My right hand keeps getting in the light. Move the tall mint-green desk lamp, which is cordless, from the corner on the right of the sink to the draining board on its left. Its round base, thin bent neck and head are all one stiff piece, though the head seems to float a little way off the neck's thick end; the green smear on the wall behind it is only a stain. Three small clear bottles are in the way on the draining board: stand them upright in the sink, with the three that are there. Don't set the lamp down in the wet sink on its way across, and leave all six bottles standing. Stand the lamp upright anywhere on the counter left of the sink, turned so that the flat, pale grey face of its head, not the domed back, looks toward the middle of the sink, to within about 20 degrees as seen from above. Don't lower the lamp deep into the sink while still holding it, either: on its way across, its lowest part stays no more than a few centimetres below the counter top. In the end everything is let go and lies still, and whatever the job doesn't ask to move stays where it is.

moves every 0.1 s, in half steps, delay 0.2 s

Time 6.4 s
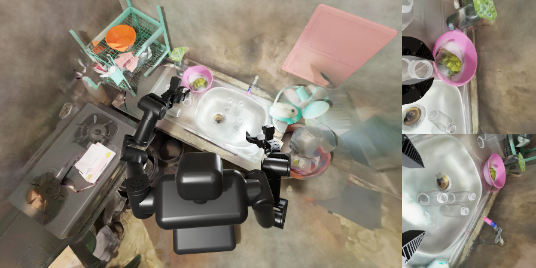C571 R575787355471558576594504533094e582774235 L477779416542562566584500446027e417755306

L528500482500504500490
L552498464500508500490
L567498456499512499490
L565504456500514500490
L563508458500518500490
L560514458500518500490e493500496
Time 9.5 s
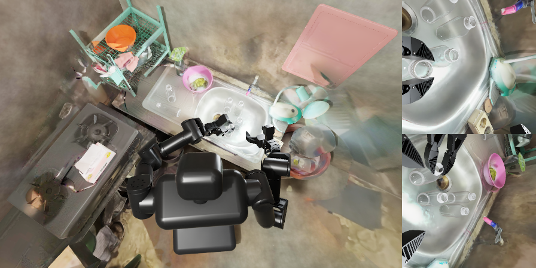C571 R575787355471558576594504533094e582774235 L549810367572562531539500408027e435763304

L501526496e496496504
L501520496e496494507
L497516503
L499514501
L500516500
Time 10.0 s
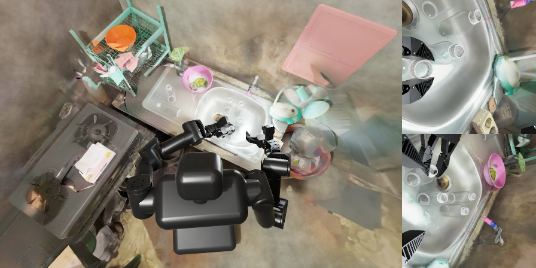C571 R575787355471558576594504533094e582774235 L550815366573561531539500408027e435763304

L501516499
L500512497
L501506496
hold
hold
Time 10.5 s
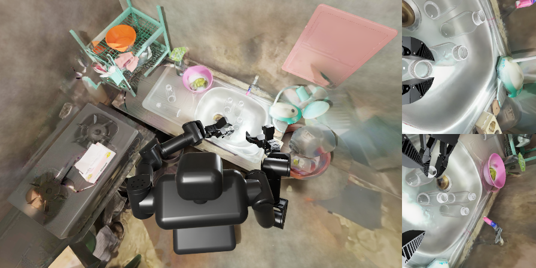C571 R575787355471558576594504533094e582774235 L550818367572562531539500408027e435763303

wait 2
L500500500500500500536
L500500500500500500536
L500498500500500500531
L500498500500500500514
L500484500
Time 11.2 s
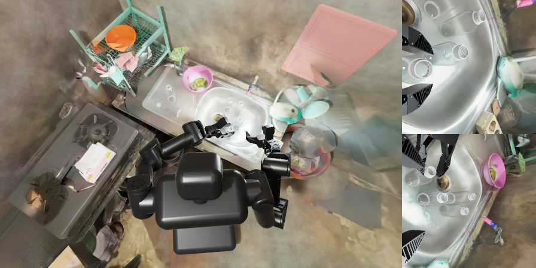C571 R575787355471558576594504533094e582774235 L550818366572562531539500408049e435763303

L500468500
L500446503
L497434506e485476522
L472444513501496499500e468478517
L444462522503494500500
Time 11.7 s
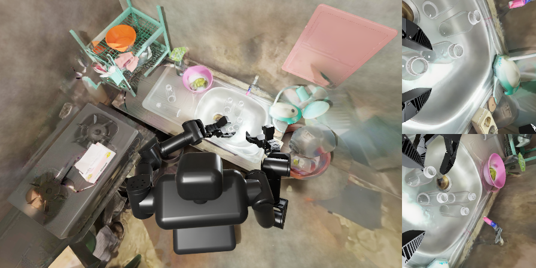C571 R575787355471558576594504533094e582774235 L550811365572562530539499408062e434762304

L429476524501492501500
L433472523500494500500
L433470523501494499500
L433470523503492500500
L433472520500492500500
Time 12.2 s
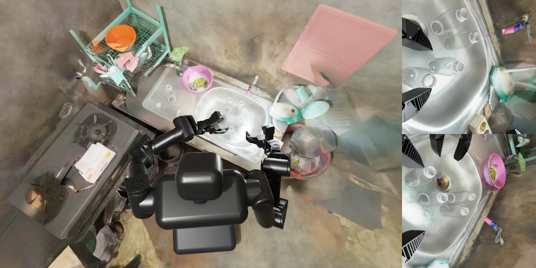C571 R575787355471558576594504533094e582774235 L536803370571562534544499410062e423758305

L433472520500494500500
L432472521500494500500
L433470520500492500500
L432470521503492500500
L432472521503492500500
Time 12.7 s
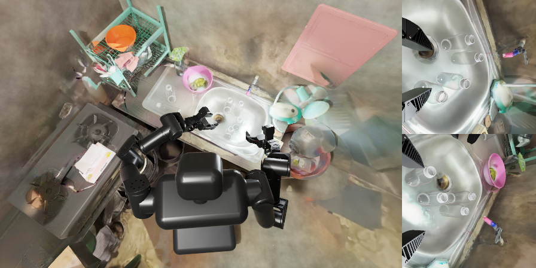C571 R575787355471558576594504533094e582774235 L519797374569562538549499413062e411755302

L433472520500494500500e464492480
L434472518500494500500e468492482
L433472520501492499500
L431474519500492500500
L431474519500492500500
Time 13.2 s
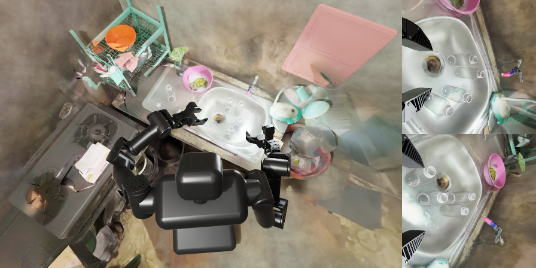C571 R575787355471558576594504533094e582774235 L502790379566562543554500416062e402752298

L433474520500494500500
L432472524500494500500
L432472527501492501500
L430474528503490500500
L433478531501490499500
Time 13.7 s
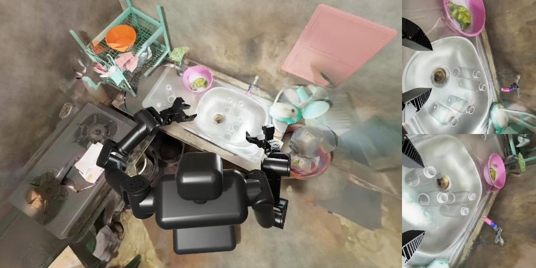C571 R575787355471558576594504533094e582774235 L486785384564562546559499419062e393747295

L434482534500488500500
L435484535500488500500e490494493
L435484541500492500500e494494497
L435490544500494500500
L437492545500492500500
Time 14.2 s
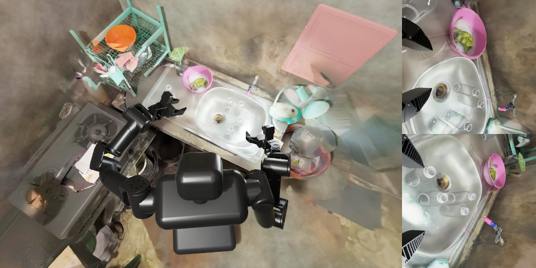C571 R575787355471558576594504533094e582774235 L471780391560561552565500424062e388744292

L440492551501492501500
L444494555501494501500
L446496556500494500500
L454500553500494500500
L461504548500494500500
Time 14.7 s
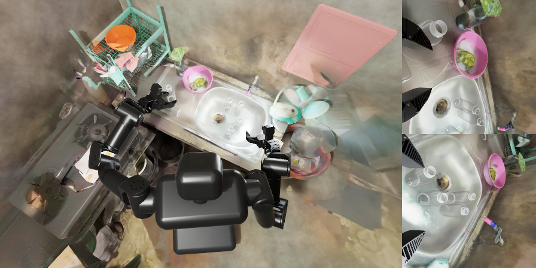C571 R575787355471558576594504533094e582774235 L455779404557562555570500428062e388741294

L471504541500494500500
L476502532
L481500526
L487498518500498500500
L491500516
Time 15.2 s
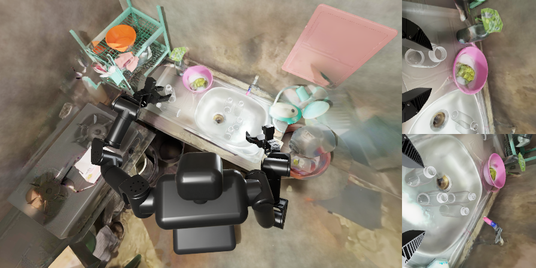C571 R575787355471558576594504533094e582774235 L447780413554562557572500431062e391739298

L492500514
L492500514500498500500
L491498513
L493500513
L492500514500498500500
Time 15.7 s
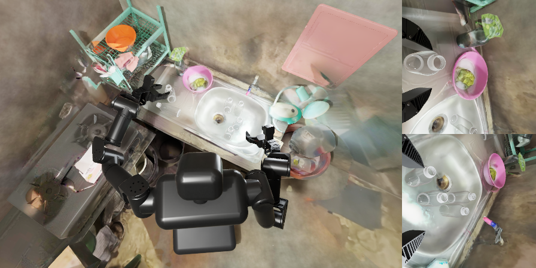C571 R575787355471558576594504533094e582774235 L444781417554562558573500432062e393739301

L495500509
L497496503
L499498501
hold
hold
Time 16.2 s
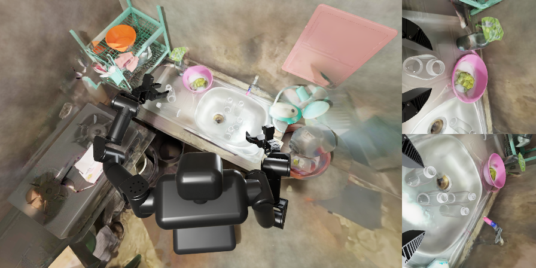C571 R575787355471558576594504533094e582774235 L443781419553562558574500433062e394738302

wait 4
L516514518
L530528536
L533530533501500499500
L521524525
L511520518
L510516512
L505506507500500500460
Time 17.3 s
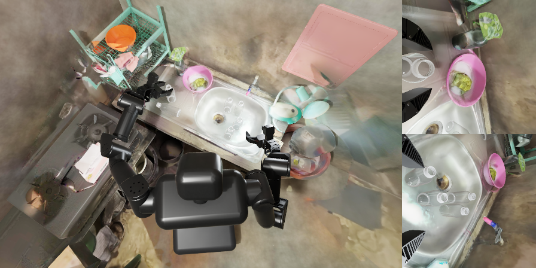C571 R575787355471558576594504533094e582774235 L449786426553561559574500433062e401740307

L501502501500500500460
L499500501500500500460
L500500500500500500474
L500500500499500501483
L500500500499500501483
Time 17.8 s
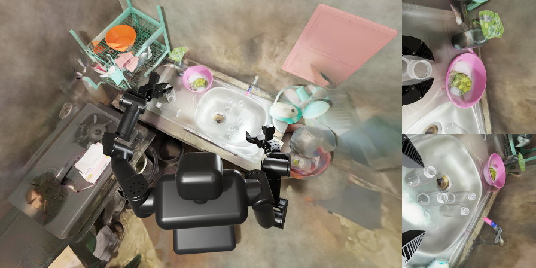C571 R575787355471558576594504533094e582774235 L450787427553561559574500433028e403740308

L501500501500500500484
hold
L500488500
L500478500
L500456500
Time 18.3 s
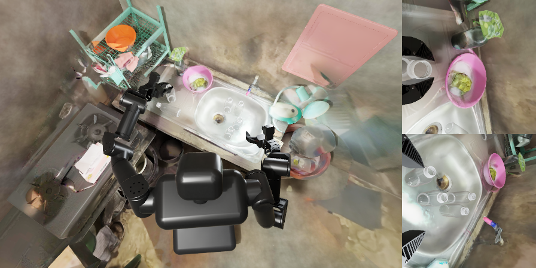C571 R575787355471558576594504533094e582774235 L450787427553561558574500433028e403739309

L499442501
L499458504
L499480504
hold
hold
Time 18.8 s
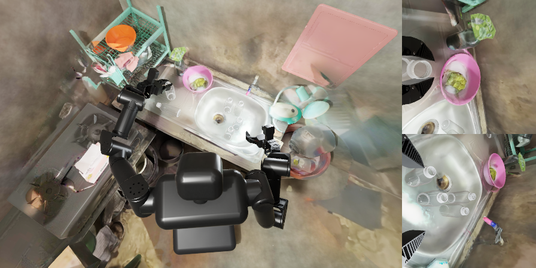C571 R575787355471558576594504533094e582774235 L450779427553561558574500433028e401737309

L528470482
L557442465
L573446461
L569472463503504500490
L564492463
L566504463
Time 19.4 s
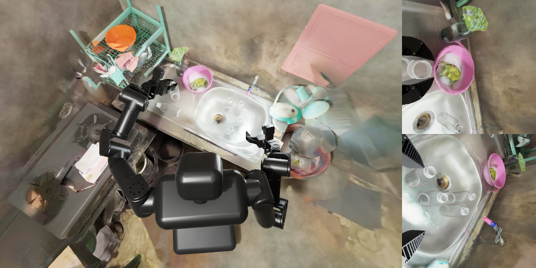C571 R575787355471558576594504533094e582774235 L460771421553561559574500433027e401737308

L565514462500504500490
L563522460
L564522463
L565522462
L565524462499504499490
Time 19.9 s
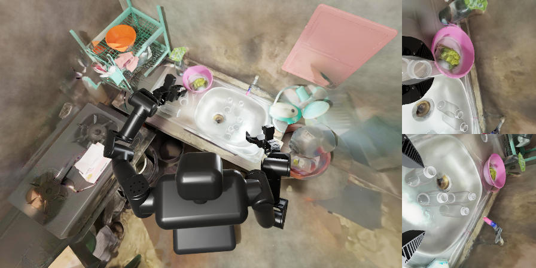C571 R575787355471558576594504533094e582774235 L475773413553562558573501432027e403743307

L565522462
L564522463e535540491
L565522462e536542490
L565522462501504499490
L562522462
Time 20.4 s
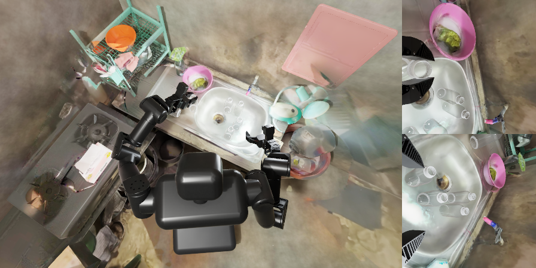C571 R575787355471558576594504533094e582774235 L491779404554562557572501431027e410750306

L562524462
L563524460
L565526459
L565526459497504500490
L562530462
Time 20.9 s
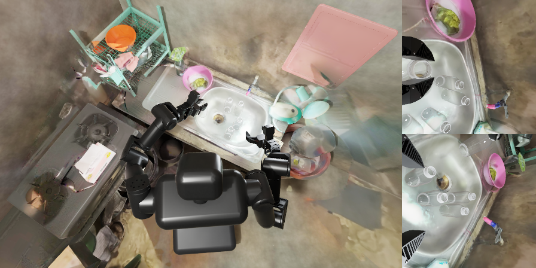C571 R575787355471558576594504533094e582774235 L506784395555561557572501430027e418758304

L558532466
L558536464499504499490
L554546465
L544554473
L543560471
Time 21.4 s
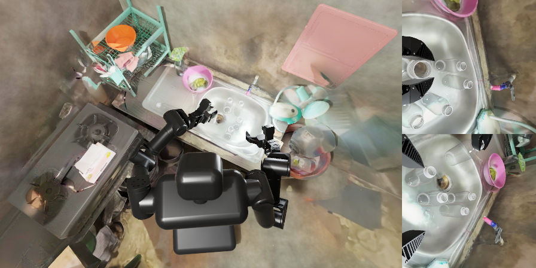C571 R575787355471558576594504533094e582774235 L520792386557561555570500428027e426763301

L532566477
L522566485
L514562488
L512548490e499502499
L508528491e493496505
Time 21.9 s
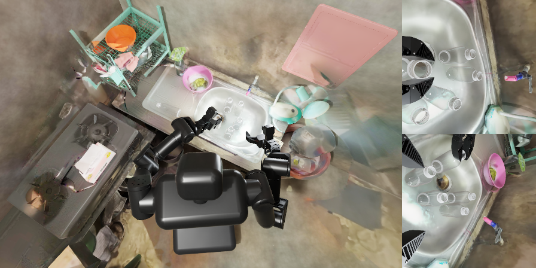C571 R575787355471558576594504533094e582774235 L528806382557561555569500428027e430768297

L499522499
L499520504
L500526500
L500522497
L500518497
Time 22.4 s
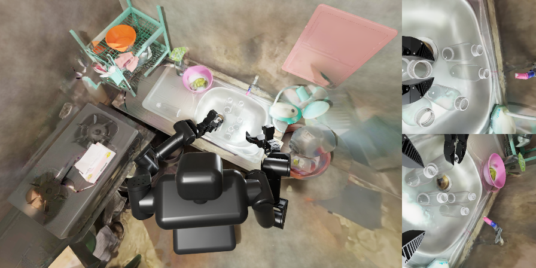C571 R575787355471558576594504533094e582774235 L530813381557561555569500428027e430768297

L501518499
L501512499e493494507
L503512497e493492507
L497512503
L496510502
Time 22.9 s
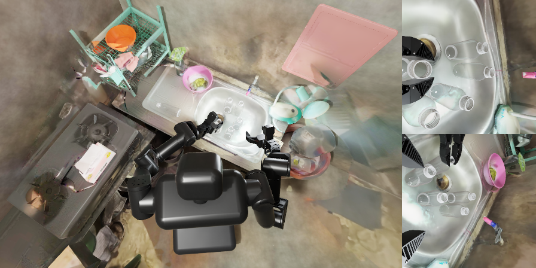C571 R575787355471558576594504533094e582774235 L530817380557562554569499428027e430768297

L497504500
hold
hold
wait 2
L499502501501500501536
L499502501501500501536
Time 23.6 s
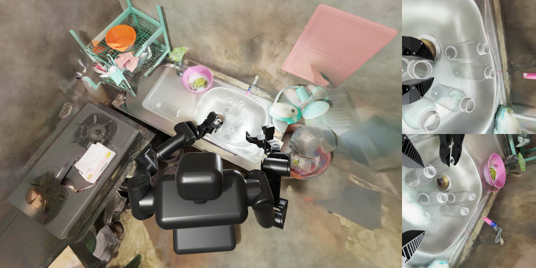C571 R575787355471558576594504533094e582774235 L530818381557561555569500428027e429767297

L500500500500500500530
L503498500500500500513
L503482500
L501466501
L503442503e488482519
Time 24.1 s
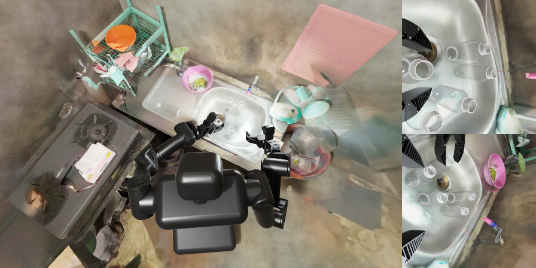C571 R575787355471558576594504533094e582774235 L530819380556562554569500428061e429767297

L500434503e487480520
L471452506495490493500
L444478505488480486500
L422498505482476487500
L426496500482476484500
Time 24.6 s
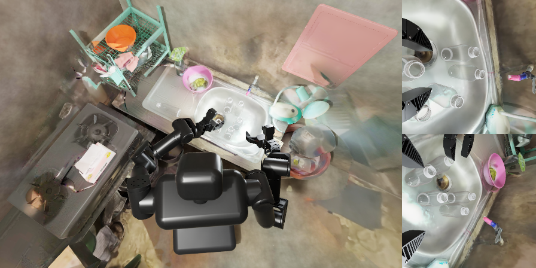C571 R575787355471558576594504533094e582774235 L526807381556562555572496431061e426765298

L425492505484476485500
L427496503484476485500
L427494503484476485500
L425496502484476485500
L425494505484476485500
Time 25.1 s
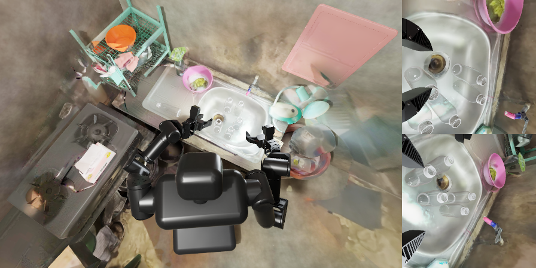C571 R575787355471558576594504533094e582774235 L508807381552564557583476450061e417769290

L425494505484476485500
L424494503482476487500
L424496503482476487500
L425496505484476485496e492510468
L424496503484474485500e493510469
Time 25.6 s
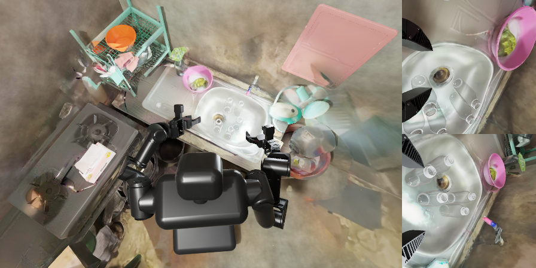C571 R575787355471558576594504533094e582774235 L489805382549566557587459473061e411770282

L425496502482474484500
L424498503482474487500
L421500509481472485500
L425500510479470481500
L428502513478470483500
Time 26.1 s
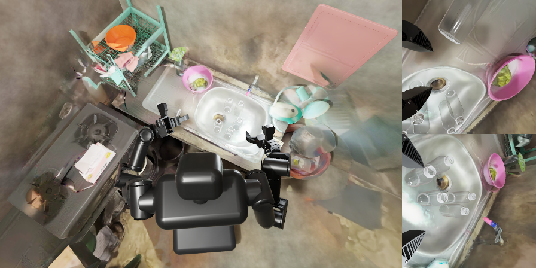C571 R575787355471558576594504533094e582774235 L471804382545569557584445500058e408771276

L434504513478470483500
L434504518481470482500
L432506521481470482500
L430508526481474485495
L432508533485480486495
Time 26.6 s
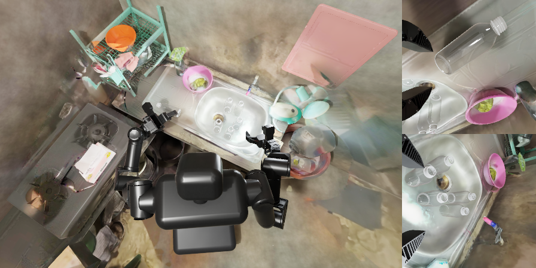C571 R575787355471558576594504533094e582774235 L454805385542572555570436531058e407771275

L432506535487480488500
L432508538485478489500
L437510542484478488500
L445508539487480488500
L453508536488482489500
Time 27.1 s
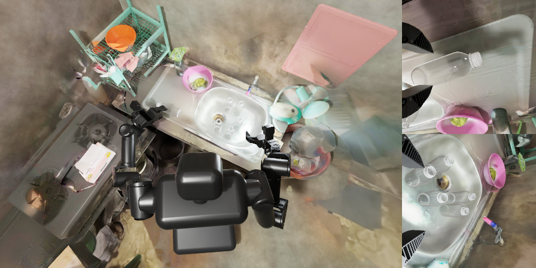C571 R575787355471558576594504533094e582774235 L437807393540575552554434553054e406768280

L465508533490484491500
L470506530491488492500
L481504521494492495500
L485504516496492496500
L489504515494494495500
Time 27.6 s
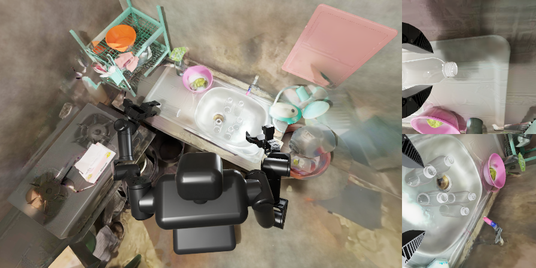C571 R575787355471558576594504533094e582774235 L427809401539577551540436565054e406764288

L489504515496494496500
L491502513497494497500
L495504512496496496500
L493502513496496496500
L491500513497496497500
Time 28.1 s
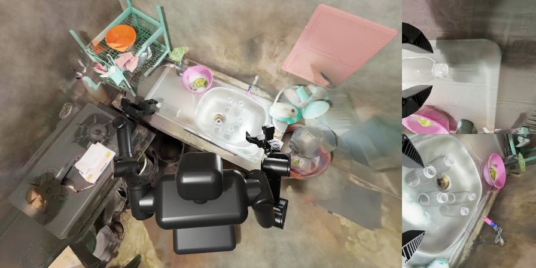C571 R575787355471558576594504533094e582774235 L423811404539577550535437570054e407762292

L495502509
L500500506
hold
hold
hold
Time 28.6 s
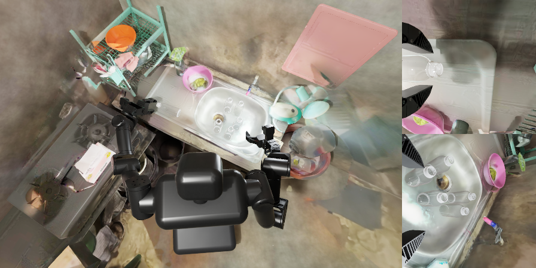C571 R575787355471558576594504533094e582774235 L421811406539578549532439572054e407759295

hold
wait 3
L516520512
L529538524500498497500
L534540525
L525534523
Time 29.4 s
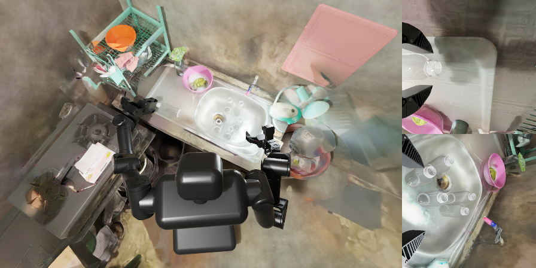C571 R575787355471558576594504533094e582774235 L424814408539577549532438572054e408759297

L516524518500500500490
L512518511500502500490
L503508506500500500460
L500502503499500499463
L500500500499500499472
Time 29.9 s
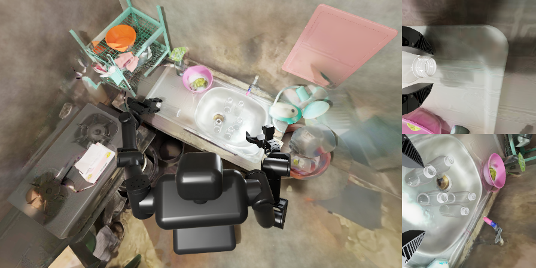C571 R575787355471558576594504533094e582774235 L429821412540577549531438572043e412756303

L499500499499500501478
L500500500500500500478
L500500500500500500478
hold
hold
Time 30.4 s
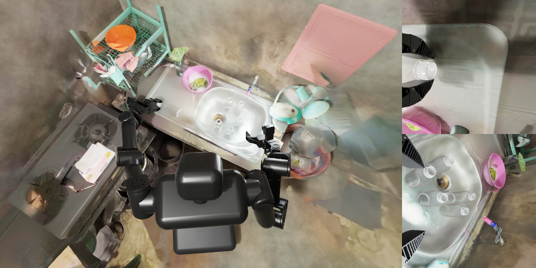C571 R575787355471558576594504533094e582774235 L429821413540577549531438572033e412755303

L500488500
L500476500
L499436501
L497404500
L497426506
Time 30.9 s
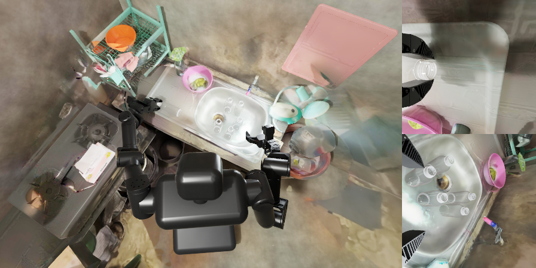C571 R575787355471558576594504533094e582774235 L429817412540578548531439573033e412756303

L497468503
L497498497
hold
hold
hold
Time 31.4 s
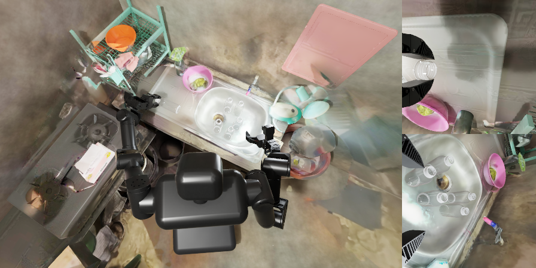C571 R575787355471558576594504533094e582774235 L429806412540577549531438572033e411758300

L521482495513506507490
L545466490526514516490
L562462483531520520490
L564462483529520519490
L563462485529520519490
L563462482531522520490
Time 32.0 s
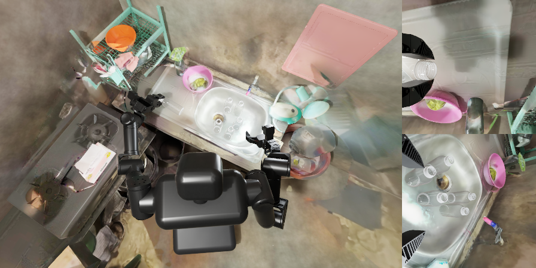C571 R575787355471558576594504533094e582774235 L436800411538573556542432560033e411763295

L563462482531522520490
L563462482529520519490
L564464483529520519490
L566468482529520519490
L564474480529520519490
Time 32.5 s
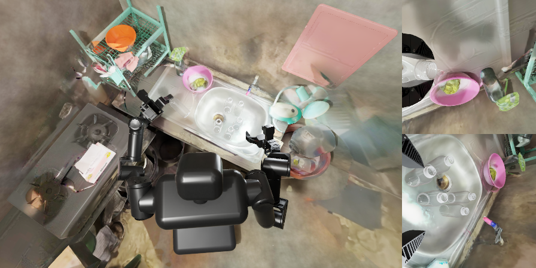C571 R575787355471558576594504533094e582774235 L452789408537562570564429529033e411768286

L564478480529520519490
L564484480531520520490
L566488482529522519490
L570496480529522519490
L570500480529520519490
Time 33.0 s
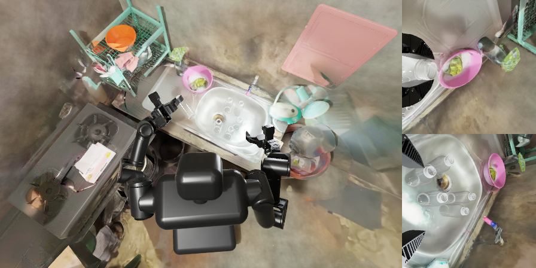C571 R575787355471558576594504533094e582774235 L468782404540548578578438498033e411770281

L575508477529520519490
L573512477529520519490
L573520477526520519490
L573524477526520519490
L568528479529520519490
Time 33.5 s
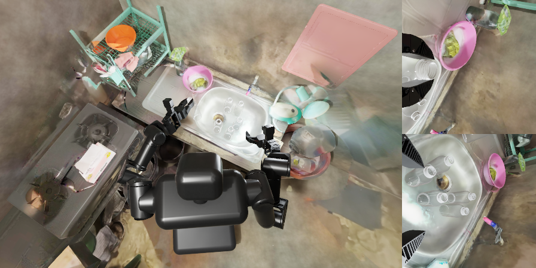C571 R575787355471558576594504533094e582774235 L485783400547533582585457469033e411772278

L563532482529520519490
L554538482526520519490
L549536485526520519490
L543540488526518519490
L543546488525518517490e527510503
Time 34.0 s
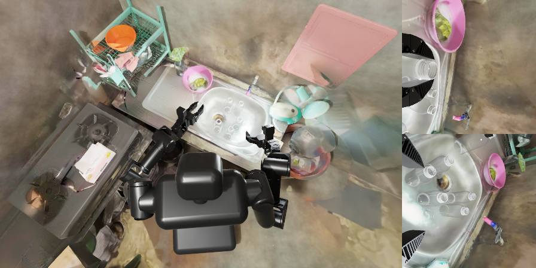C571 R575787355471558576594504533094e582774235 L498788396555521580583480448033e413773278

L539560490513510509490e537516498
L532568492
L529572489
L521546492
L510540495
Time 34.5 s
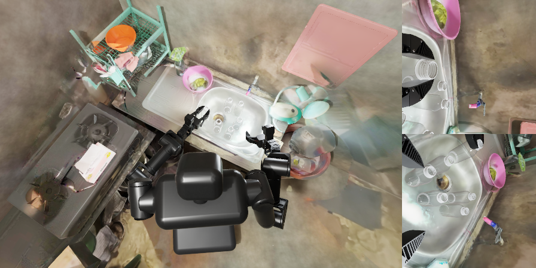C571 R575787355471558576594504533094e582774235 L508799394562514577578499438033e420775278

L504538498
L504540498
L506534497
L506526497
L504522498
